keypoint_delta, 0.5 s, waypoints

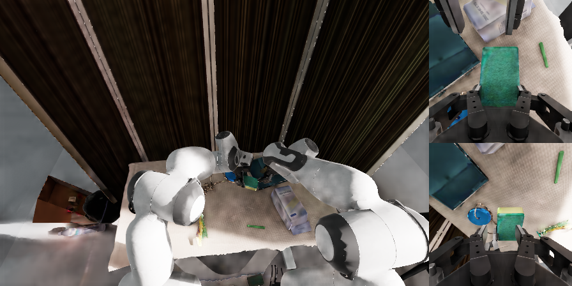R 216 906 598, -43 89 18, -35 2 -94, 46. L 136 971 608, 35 93 -13, -34 -1 -94, 49. Camera 1131, -2 74 67, 100 2 0

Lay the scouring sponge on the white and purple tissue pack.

R501503484495499499494496490 L500500500514500537487500462
